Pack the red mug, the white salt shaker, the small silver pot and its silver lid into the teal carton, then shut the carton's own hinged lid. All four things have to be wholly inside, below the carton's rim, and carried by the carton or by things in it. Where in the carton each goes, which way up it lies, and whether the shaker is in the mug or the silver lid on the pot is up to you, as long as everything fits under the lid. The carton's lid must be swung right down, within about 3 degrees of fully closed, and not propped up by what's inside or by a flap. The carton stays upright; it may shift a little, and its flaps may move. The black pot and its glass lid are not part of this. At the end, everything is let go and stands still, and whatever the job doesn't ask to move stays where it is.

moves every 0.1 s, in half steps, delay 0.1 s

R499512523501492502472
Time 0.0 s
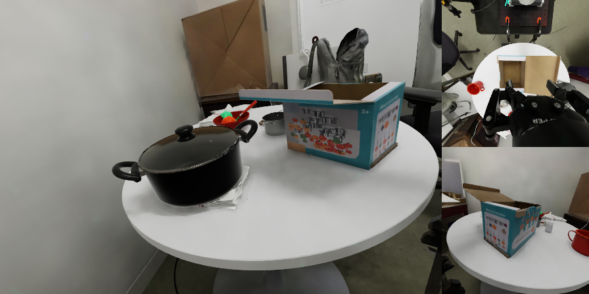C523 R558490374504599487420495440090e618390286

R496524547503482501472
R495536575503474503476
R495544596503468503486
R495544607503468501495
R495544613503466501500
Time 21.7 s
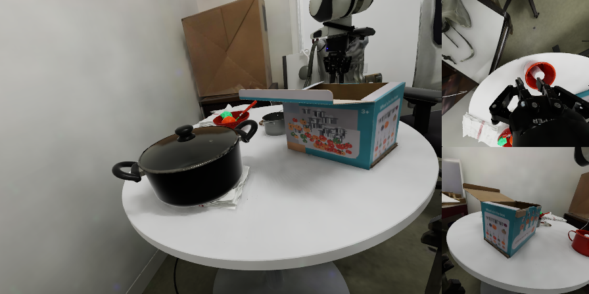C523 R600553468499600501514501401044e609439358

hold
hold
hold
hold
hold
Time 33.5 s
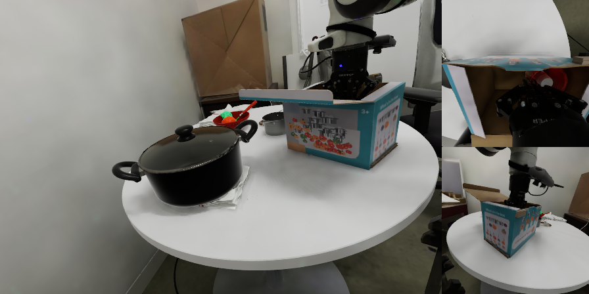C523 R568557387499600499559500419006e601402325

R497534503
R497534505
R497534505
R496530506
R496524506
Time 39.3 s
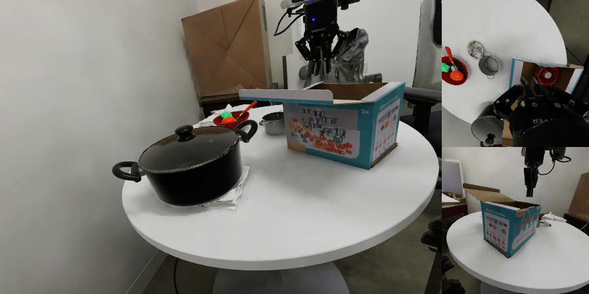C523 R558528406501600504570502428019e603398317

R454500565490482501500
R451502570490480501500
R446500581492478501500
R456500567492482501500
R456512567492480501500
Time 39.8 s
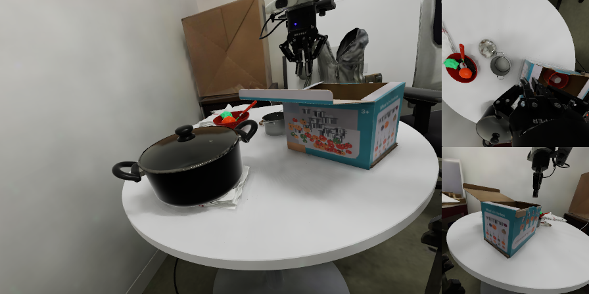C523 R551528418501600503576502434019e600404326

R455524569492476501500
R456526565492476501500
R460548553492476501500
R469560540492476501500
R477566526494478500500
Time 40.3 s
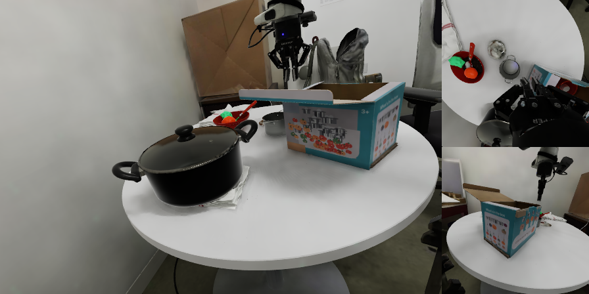C523 R545534429501600503582501442019e596412336

R481558519494480502500
R482546514497482503500
R483534512497484505500
R485524511497486505500
R486518509497488505500
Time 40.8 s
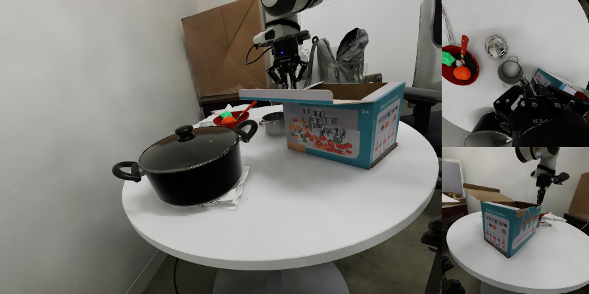C523 R544544431502600501586499449019e594419342

R488514508497490505500
R488514508499490504500
R488514508499490504500
R489514506497490505500
R489508506497490505500
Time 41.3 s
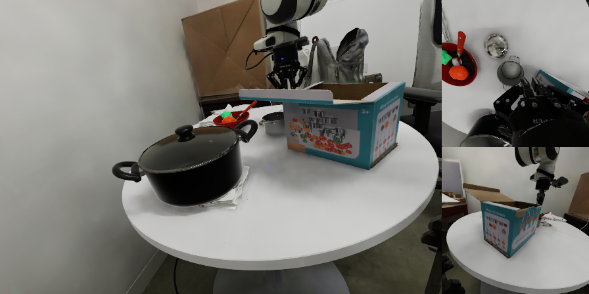C523 R543549431502600501587499451019e593421344

R489502506497492505500
R490498508497494505500
R490494508499494504500
R490494508499494504500
R489494506497494505500
R491494505497494505500
R491494505497494505500
R491494505497494505500
R491494505497494505500
R491494505497494505500
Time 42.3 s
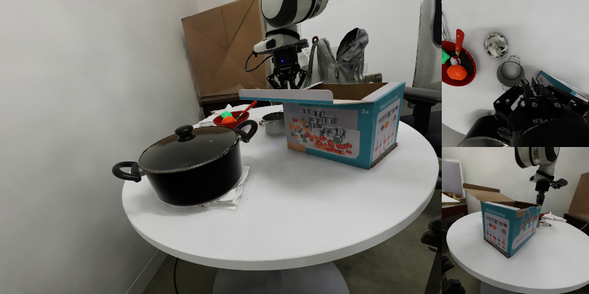C523 R543550432502600501588499453019e593422345

R490496503497496503500
R494498502
hold
R499500496
R498498494
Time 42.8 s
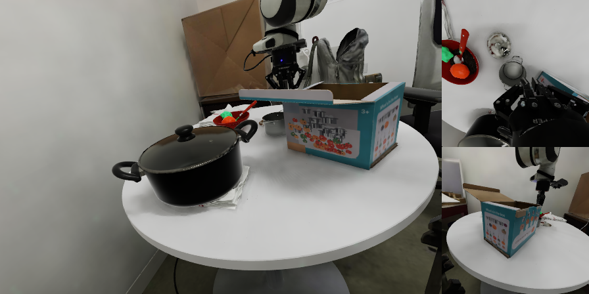C523 R542550433501600501589500455019e593423345

R500498494
R501498496
R501498496
hold
hold
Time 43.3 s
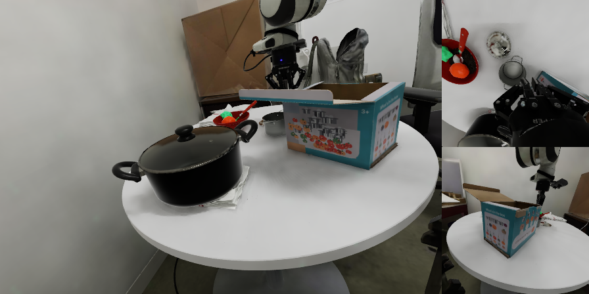C523 R542550433501600500589499455019e593423345

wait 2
R499522498499500503512
R499544498499500503512
R497562499501500502508
R497568503
R494564508
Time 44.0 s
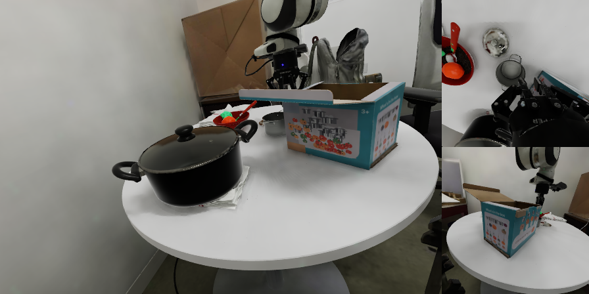C523 R543553431501600498589498455031e593425346

R495550512
R496540514
R497530516
R499524515
R501522515506500500500
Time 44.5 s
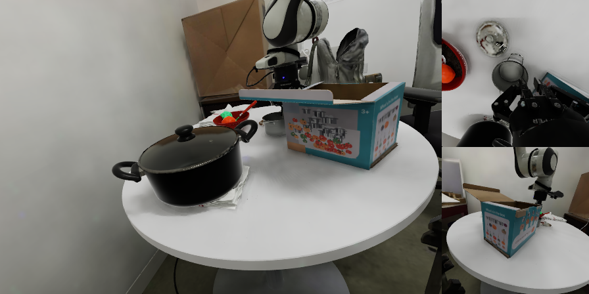C523 R542563430500600497589499455031e592430350

R501522515506500500500
R501524515506500500500
R502522514506500498500
R502516514506500498500
R502510514508500498500
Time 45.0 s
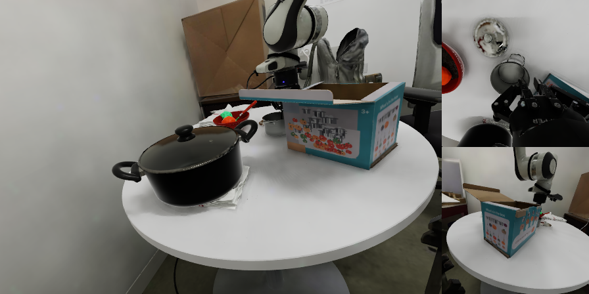C523 R542567430500600497589499454031e591432351

R502506514508500499500
R502504514508500499500
R502504514508500498500
R504504511508500498500
R504504511508500498500
R504504511508500498500
R504504511508500498500
R504504511508500498500
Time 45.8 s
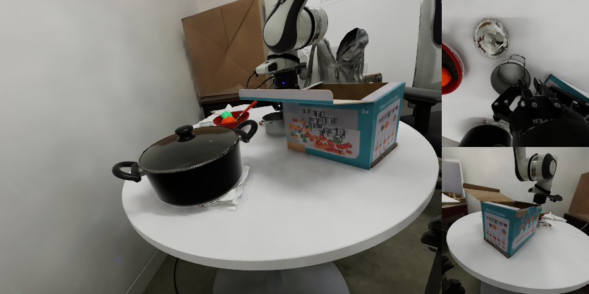C523 R541567431499600497589499454031e591433351

R505504509506500498500
R504504505
hold
hold
hold
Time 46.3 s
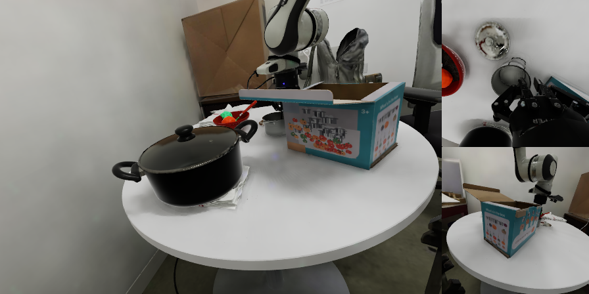C523 R542568432499600499589500455031e591433351

hold
R499498498501500497470
R501498497501500497470
R501498497501502497474
R502498499500502500484
R502498499500502500492
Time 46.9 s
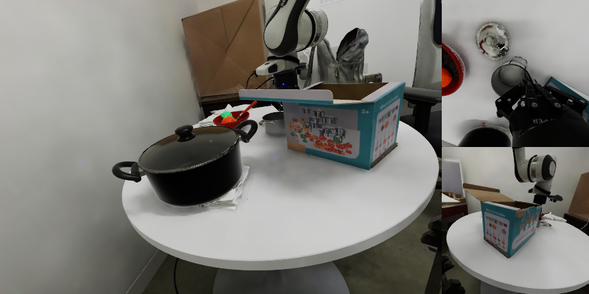C523 R542568432500600500590500456008e591433351

R502498499500502500493
R502498499500502500493
hold
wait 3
R502470499
R502442499
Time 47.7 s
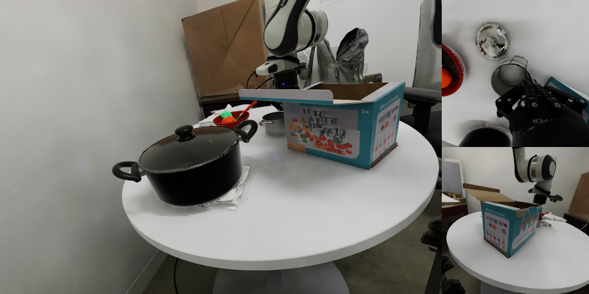C523 R542568432500600500589500455008e591433351

R501398497
R504362494
R508338479496504499493
R509330463494506500493
R518340438492520501493
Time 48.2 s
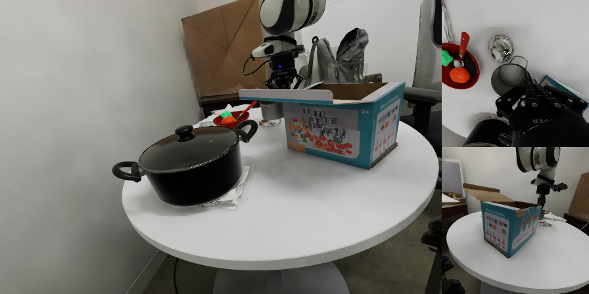C523 R541551436501600503589501454008e592425346

R524352419492534502493
R531370402492546502493
R534380392492550502493
R539398380492550502493
R541412373492550502493
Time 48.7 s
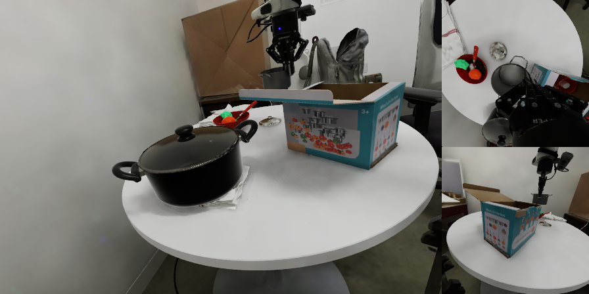C523 R544526428501600503576501435008e597410333

R543442368492544502493
R545466366492540502493
R543484368494536502493
R541496373497536503493
R540500378499538504493
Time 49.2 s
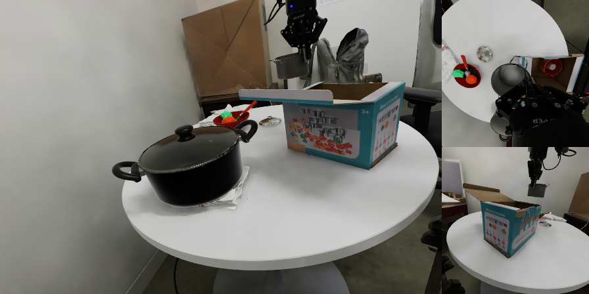C523 R551518412502600501558499419008e602399319

R534498392499536504493
R536498396499534504493
R531496402499532504493
R529498409501530504493
R524498419501526504493
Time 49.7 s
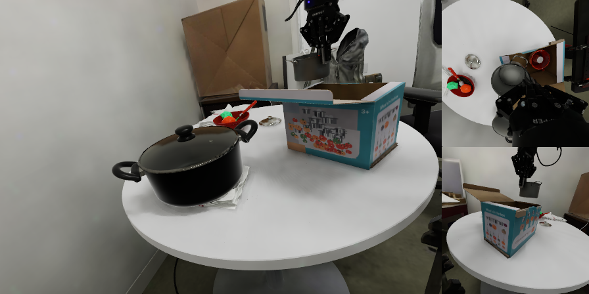C523 R557520394502600500538499407008e606393306

R518496438501518504493
R514494447499514504493
R510494455499512504493
R509496457499512504493
R508498460499510504493
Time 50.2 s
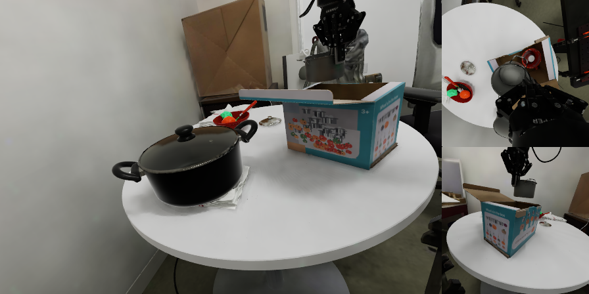C523 R561520386502600500527500404008e609391298

R507498462499510504493
R505496465499508504493
R505496465499508504493
R504496467499508504493
R501496472499506504493
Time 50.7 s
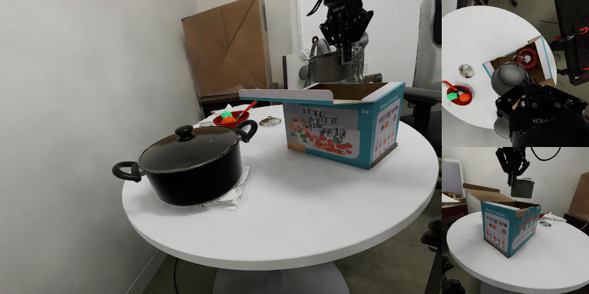C523 R562521382502600500522500403008e610391295

R501496477
R498496482
R497496484
R497496484
R497496484
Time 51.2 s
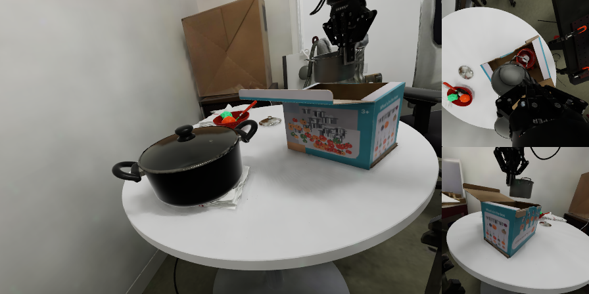C523 R563521380501600500521500402008e610391294

R497496484
R497496484
R496496487
R498494488
R499496492
R500496494
R501498496
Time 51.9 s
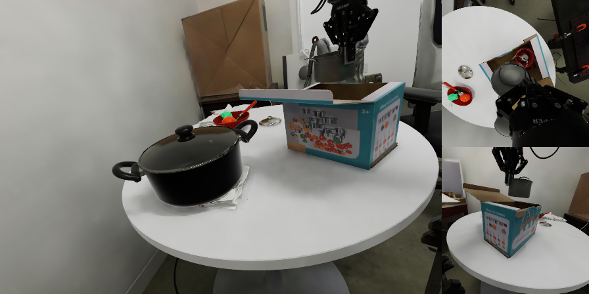C523 R562520379500600500520500402008e611390293

R499500496
hold
hold
hold
hold
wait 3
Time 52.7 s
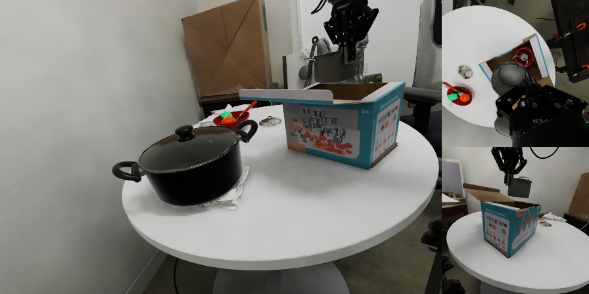C523 R562520379500600500519500402008e611390292

hold
hold
R498528501
R496558501
R496560501
R494580502
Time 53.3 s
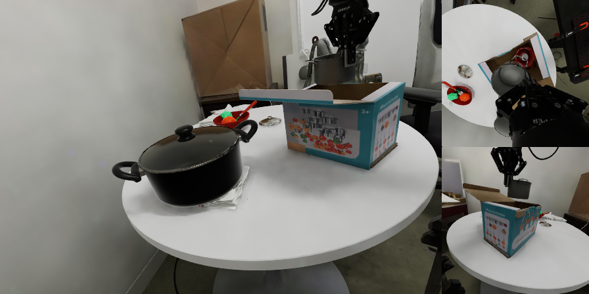C523 R562523378499600501520501402008e610391294

R496592506
R496604506
R496586508
R494580515
R488572523
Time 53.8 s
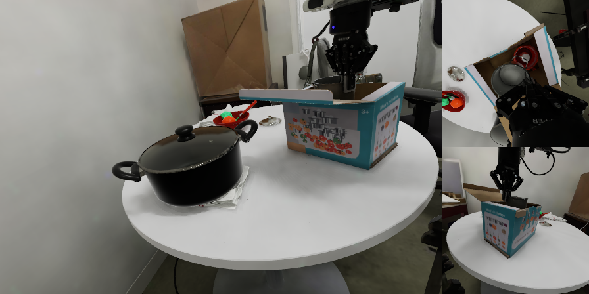C523 R562537377498600500520500402008e607393303

R478556537
R468542550
R463544554
R464554556
R474576542
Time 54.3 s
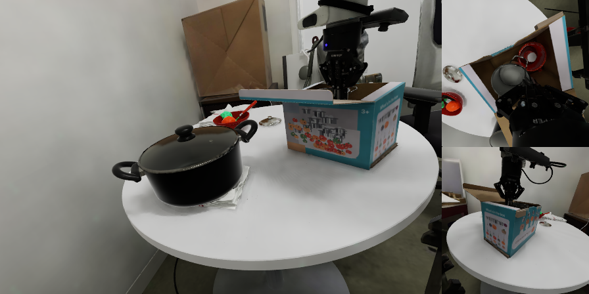C523 R559544381498600500521500402008e603396313

R482590529
R488594521498504494493
R490582516
R488570516
R488558516
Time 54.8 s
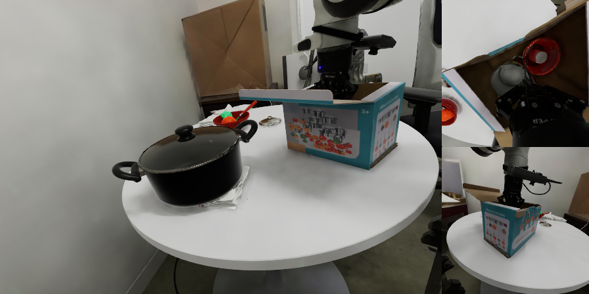C523 R558556384499600499521500402008e598402323

R488548516
R490542514
R492538513
R491536511
R491536511
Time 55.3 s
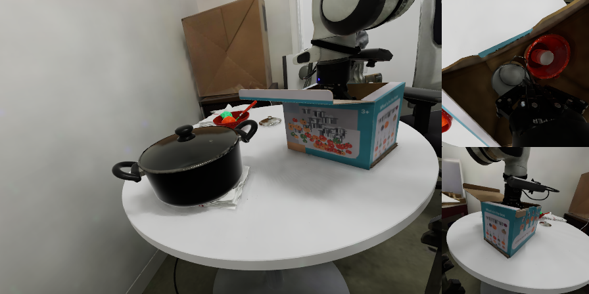C523 R557562384499600499521500402007e596406328

R491536511
R491530511
R491526511
R491520511
R493516511
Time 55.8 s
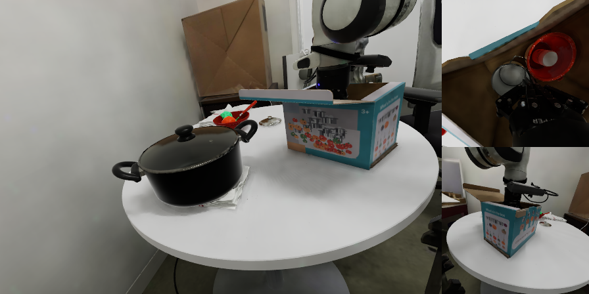C523 R557565385499600499521499402007e595408330

R493516511
R492514509
R492514509
R492514509
R492516509
R492514509
R492514509
R494512506
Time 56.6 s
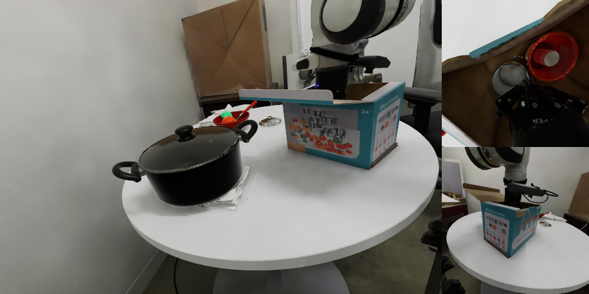C523 R557565385500600500521500402007e594408331

R496512506
R496510506
R496510506
R496510506
R496510506
R496510506
R497510505
R497508503
